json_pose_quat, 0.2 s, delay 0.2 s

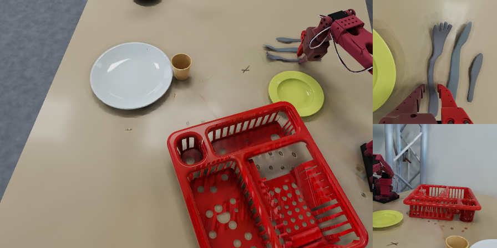R 130 -282 15, 8 -20 -98, 11 -97 20, 16. Camera 380 212 568, 3 -45 -89, -100 -7 0
{"arm": {"position": [0.130, -0.282, 0.015], "rotation": [0.100, 0.993, 0.059, 0.033], "gripper": 0.016}}

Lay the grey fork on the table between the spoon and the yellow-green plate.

{"arm": {"position": [0.115, -0.265, 0.058], "rotation": [0.102, 0.993, 0.052, 0.031], "gripper": 0.032}}
